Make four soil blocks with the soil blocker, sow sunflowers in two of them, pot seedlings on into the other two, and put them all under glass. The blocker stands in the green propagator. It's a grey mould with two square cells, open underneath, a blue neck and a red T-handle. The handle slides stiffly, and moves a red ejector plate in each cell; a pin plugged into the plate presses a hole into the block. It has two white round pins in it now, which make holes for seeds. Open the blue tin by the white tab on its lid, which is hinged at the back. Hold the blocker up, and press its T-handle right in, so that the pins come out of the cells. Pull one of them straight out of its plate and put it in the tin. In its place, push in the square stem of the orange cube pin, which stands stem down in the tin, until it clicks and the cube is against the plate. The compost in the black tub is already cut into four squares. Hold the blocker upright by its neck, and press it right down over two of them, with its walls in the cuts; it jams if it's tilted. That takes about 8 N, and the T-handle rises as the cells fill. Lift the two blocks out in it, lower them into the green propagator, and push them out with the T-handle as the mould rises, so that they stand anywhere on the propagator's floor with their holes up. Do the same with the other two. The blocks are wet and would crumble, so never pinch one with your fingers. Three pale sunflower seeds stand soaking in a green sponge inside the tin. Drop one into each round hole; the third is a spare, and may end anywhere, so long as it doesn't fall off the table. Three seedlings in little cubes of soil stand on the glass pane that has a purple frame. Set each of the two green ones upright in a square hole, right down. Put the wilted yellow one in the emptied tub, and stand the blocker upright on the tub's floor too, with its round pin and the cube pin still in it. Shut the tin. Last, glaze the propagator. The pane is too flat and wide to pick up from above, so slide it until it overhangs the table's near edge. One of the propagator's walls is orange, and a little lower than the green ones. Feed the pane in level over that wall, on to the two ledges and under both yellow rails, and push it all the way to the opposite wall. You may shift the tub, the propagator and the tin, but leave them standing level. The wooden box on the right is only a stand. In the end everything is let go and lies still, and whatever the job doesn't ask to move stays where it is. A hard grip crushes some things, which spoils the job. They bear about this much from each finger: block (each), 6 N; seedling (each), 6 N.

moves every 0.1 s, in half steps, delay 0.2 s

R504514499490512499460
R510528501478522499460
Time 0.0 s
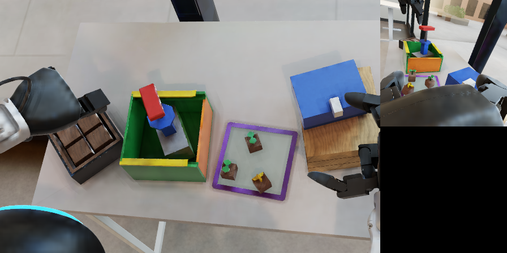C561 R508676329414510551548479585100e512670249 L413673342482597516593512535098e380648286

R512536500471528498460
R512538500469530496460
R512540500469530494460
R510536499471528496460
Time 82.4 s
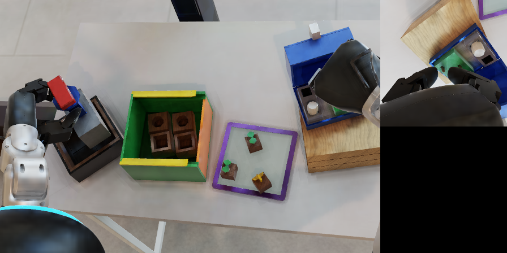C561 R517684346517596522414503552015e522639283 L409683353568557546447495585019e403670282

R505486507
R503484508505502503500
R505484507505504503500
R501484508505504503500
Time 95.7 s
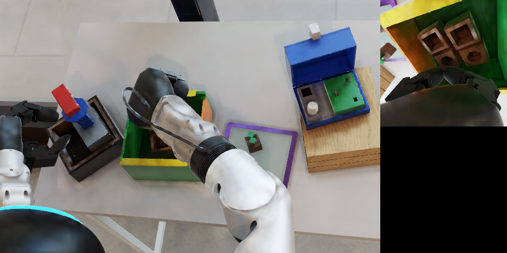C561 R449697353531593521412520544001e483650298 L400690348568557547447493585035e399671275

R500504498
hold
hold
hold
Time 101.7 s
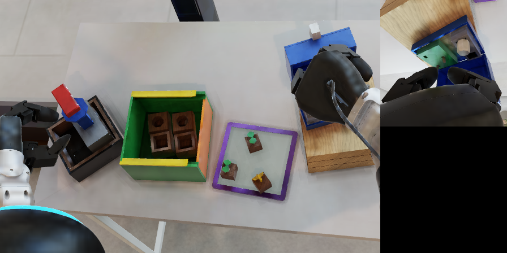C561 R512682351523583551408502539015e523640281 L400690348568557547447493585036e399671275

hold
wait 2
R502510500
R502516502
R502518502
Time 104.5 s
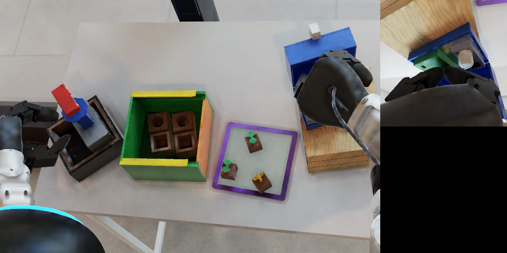C561 R512687352524583551408501540002e521643282 L400690348568557547447493585036e399671275

R495458493
R476450487493500505500
R452446486485502512500
R434454493474502520500
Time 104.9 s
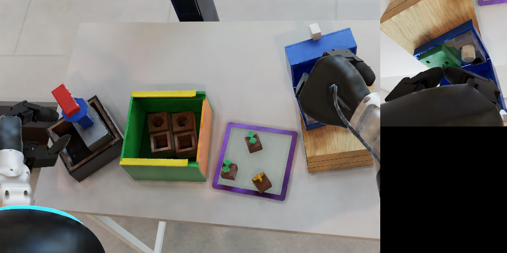C561 R513684350525584549409503541002e523641281 L400690348568557547447493585036e399671275

R436462501467504523500
R438472506463506523500
R444482504461508523500
R446492503463510523500
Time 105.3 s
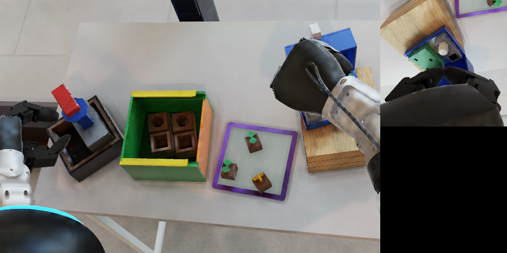C561 R504677348519591537409502542002e524637281 L400690348568557547447493585036e399671275

R446494505463510523500
R469492506478508515500
R473490508480506513500
R473492508480506513500
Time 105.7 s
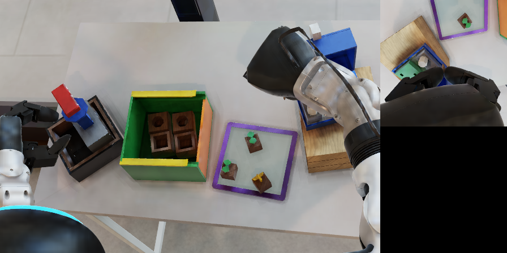C561 R493677348507599510411501546002e518637288 L400690348568557547447493585036e399671275

R467492509478506515500
R481492507487504510500
R485492506491504509500
R483492506491502507500
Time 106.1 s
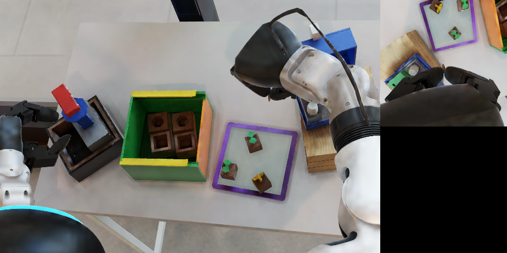C561 R489677348501600496413502549002e514637292 L400690348568557547447493585036e399671275

R479490507491504509500
R481490509491504507500
R481490507491504509500
R483490508491504507500
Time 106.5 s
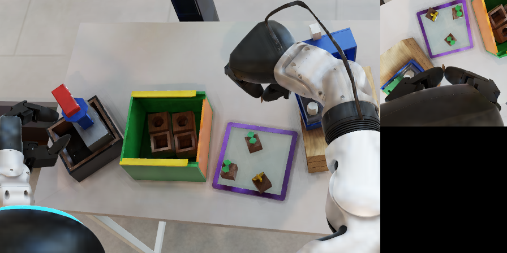C561 R486678348497599490413503550002e511638293 L400690348568557547447493585036e399671275

R487490508495502507500
R493488507
R497488506
R495488507
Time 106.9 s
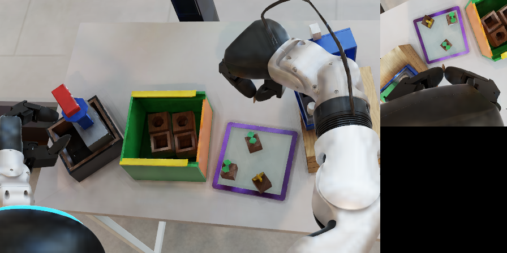C561 R484678349493598483414503552002e508638295 L400690348568557547447493585036e399671275

R497488506
R495488507
R495492505
R498496502
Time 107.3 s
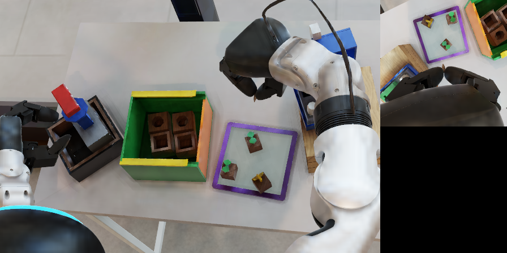C561 R484678349493598483415502552002e508638296 L400690348568557547447493585036e399671275

hold
hold
R470506504508502499500
R441512508516502500500
R428518508520504497500
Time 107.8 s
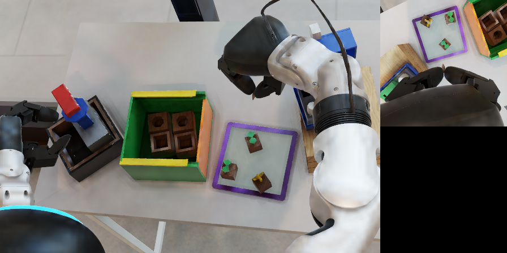C561 R483677350492598484415501552002e508638296 L400690348568557547447493585036e399671275

R426520508522504497500
R424520508522504497500
R426520508522504497500
R431522509522506497500
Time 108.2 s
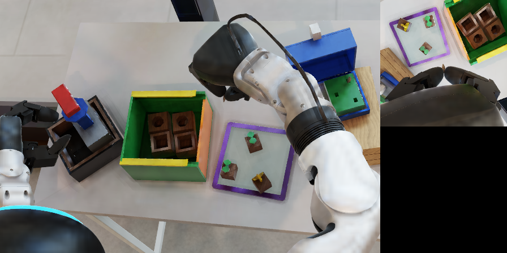C561 R473679351492599494416496554002e508641295 L400690348568557547447493585036e399671275

R429522512522506497500
R431522511522506495500
R435522511524506495500
R437524513524508495500
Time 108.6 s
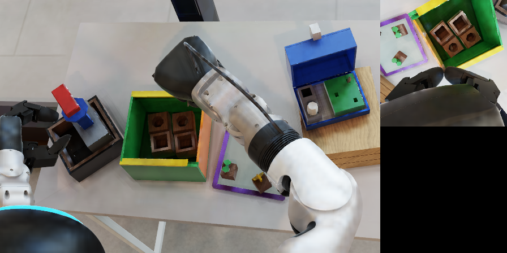C561 R456682352491599507417489555002e501646297 L400690348568557547447493585036e399671275

R439524512522508495500
R451532509518504496500
R471540506513504494500
R485542506509502495500
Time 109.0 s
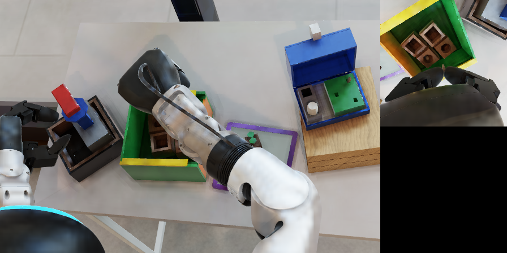C561 R443686354491598519418482555002e490650298 L400690348568557547447493585036e399671275

R493532505507502495500
R496528501
R501528496
R501528494
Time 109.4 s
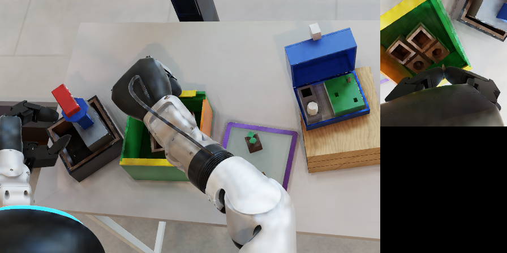C561 R440691355493597524420480557002e483652297 L400690348568557547447493585036e399671275

R497526494
R499526496
R499526494
R497526492
